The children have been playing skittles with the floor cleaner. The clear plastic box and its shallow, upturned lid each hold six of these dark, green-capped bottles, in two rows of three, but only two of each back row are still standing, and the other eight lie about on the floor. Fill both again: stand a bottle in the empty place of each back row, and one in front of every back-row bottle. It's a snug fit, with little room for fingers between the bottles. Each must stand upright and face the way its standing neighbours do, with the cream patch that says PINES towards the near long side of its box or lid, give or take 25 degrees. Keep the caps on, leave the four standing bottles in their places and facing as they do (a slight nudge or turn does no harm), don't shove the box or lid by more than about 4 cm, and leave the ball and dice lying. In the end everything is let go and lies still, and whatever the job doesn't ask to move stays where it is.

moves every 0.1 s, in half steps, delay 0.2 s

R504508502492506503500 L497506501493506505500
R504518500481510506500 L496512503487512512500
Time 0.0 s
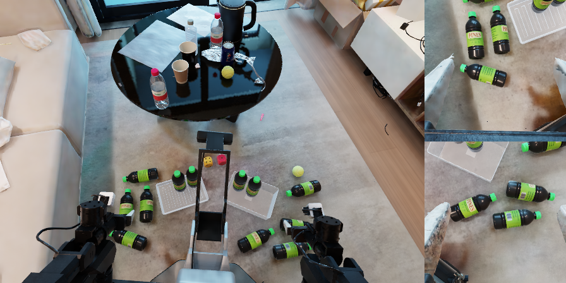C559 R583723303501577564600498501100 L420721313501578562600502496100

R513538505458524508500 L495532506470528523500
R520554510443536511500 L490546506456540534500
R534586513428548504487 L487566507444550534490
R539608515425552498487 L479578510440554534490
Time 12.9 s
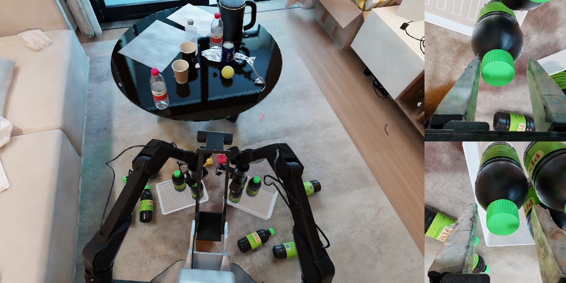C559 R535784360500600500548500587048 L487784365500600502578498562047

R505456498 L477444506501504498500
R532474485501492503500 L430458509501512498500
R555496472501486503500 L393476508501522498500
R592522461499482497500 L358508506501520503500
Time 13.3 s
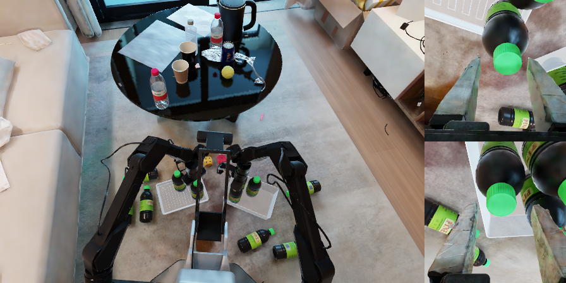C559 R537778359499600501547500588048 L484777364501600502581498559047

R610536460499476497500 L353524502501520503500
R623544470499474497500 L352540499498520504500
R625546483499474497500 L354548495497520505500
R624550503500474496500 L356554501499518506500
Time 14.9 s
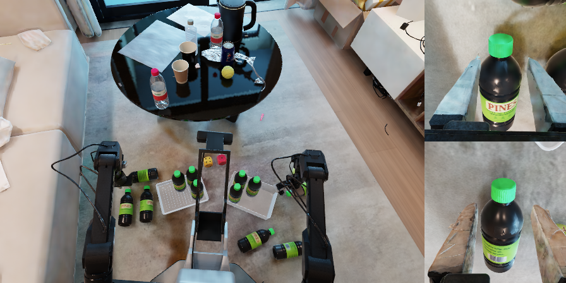C559 R609808364501600500473500596048 L393808368500600499600500508047

hold
hold
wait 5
R500516500500502500495 L500516500500500500496
R500530500500502500495 L498530499
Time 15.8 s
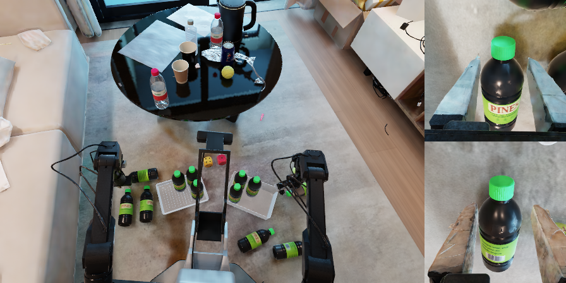C559 R609808364501600500473500596048 L392808368500600500600500508047

R498560495499502502494 L500560496500500500495
R497582496 L500586491
R496574495 L504578493
R493554496 L505556496
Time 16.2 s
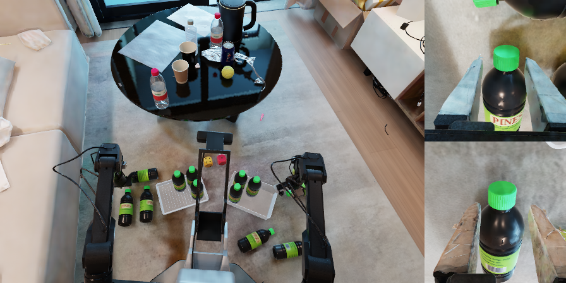C559 R610815364501600501474500596042 L391815369500600500600500508042

R492524503500500500495 L504526500500498500495
R494506508503500499495 L504506506502500501495
R495500504503500499491 L504500505500500500491
R494498504500500500491 L503500504500500500491
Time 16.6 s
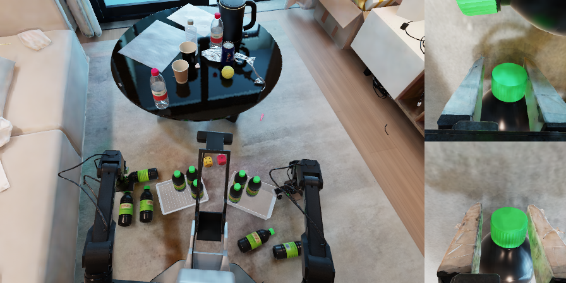C559 R610825363500600499474501597038 L391825367500600500600500508038

R495498502500500500491 L501500503502500501491
R496500500500500500491 L502502501502500501491
R495500502500500500495 L502502501500500500495
R495498502500500500495 L502502501500500500495
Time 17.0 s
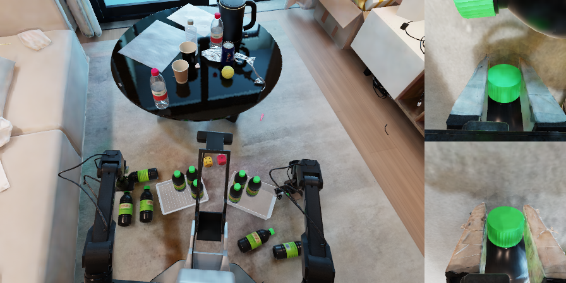C559 R610825363500600500474500597031 L392824368500600500600500508030

R496482503500500500495 L502484501500500500495
R496466503500500500506 L502468501500500500506
R501424507502500496500 L502424501497500501500
R508390511505500496500 L501390503496500500500
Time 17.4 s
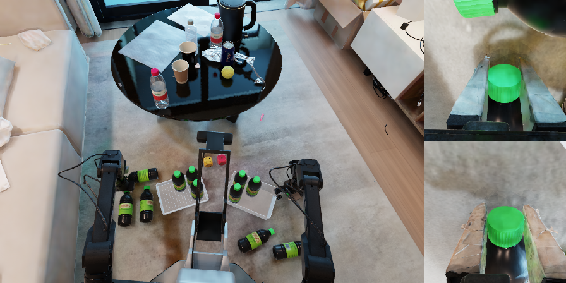C559 R609823363500600499474501597030 L392824368500600500600500508030

R523364516505500489500 L496362494493500501500
R537356519507500486500 L494352486491500500500
R572376526507500486500 L499372453491500500500
R596398528505500487500 L504398421494498499500
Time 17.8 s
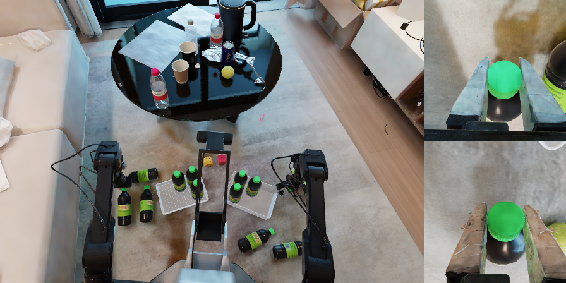C559 R609804363503600500474501597030 L393804364501600493600500508030

R613438529504502488500 L505438397494498499500
R616460532505502491500 L506466391494498499500
R582458524 L506458422
R554444514 L503442445
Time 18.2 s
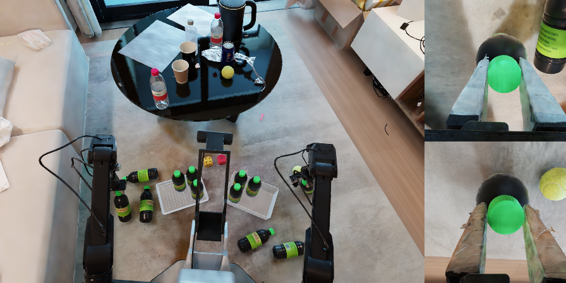C559 R625788368509600502473501596031 L394788351501600491600500507030

R525410508 L499410484
R517378515 L496386503
R516388522507500495500 L496404507
R518416522507500495500 L496434507
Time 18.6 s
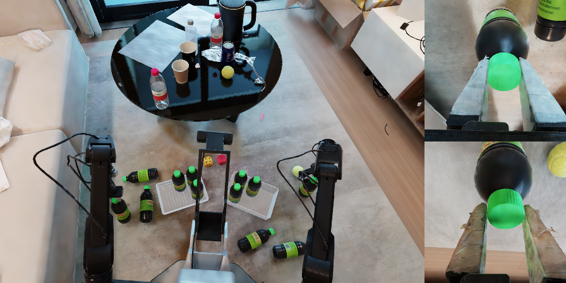C559 R632779367508600499474503597030 L394776341502599487600499508030

R516458513505500496500 L496468498
R511480501 L497484496
R508486502 L497492501
R509486505 L499492502
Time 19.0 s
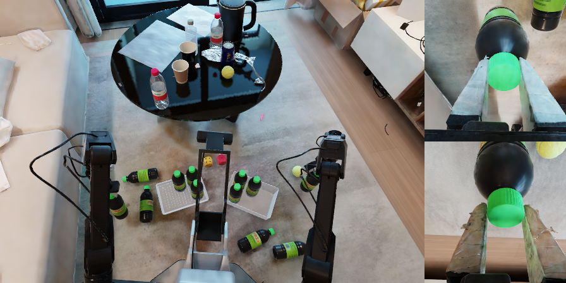C559 R633767370509600502474501597030 L394766342501599488600500508030

R509484509 L499492502
R509484509 L499492502
R507486508 L499494502
R504490505
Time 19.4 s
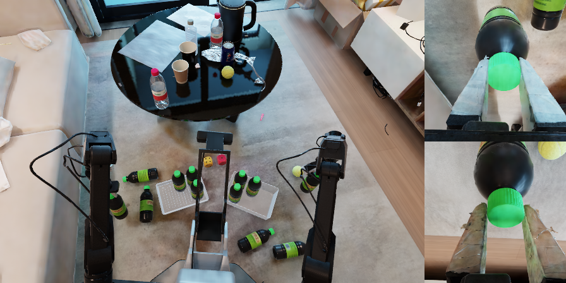C559 R634766370510600502475501597030 L394765341501599488600500508030

R502496501
hold
hold
hold
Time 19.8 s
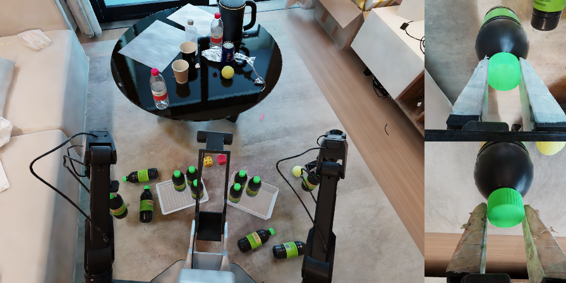C559 R634765370510599502475500597030 L394765342501599489600500508030

R485498499500498500490 L511500505500500500490
R469498495500496500490 L521498511
R424494491499492502490 L549498527504498500490
R387492488499490502490 L569496540504496500490
R358488484498488504490 L592496553507500499490
R351486480497486505490 L602494561512500499490
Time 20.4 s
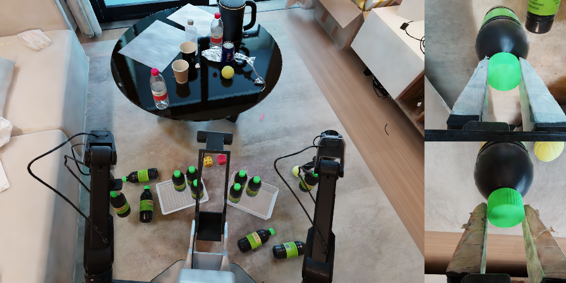C559 R627764369512599503472501596030 L399765344500599489599501511030

R353486479497486505490 L610500561513498497490
R358484479497486505490 L610504561513498496490
R369486480497486505490 L609516560515500497490
R379488481496488507490 L608524557514500498490
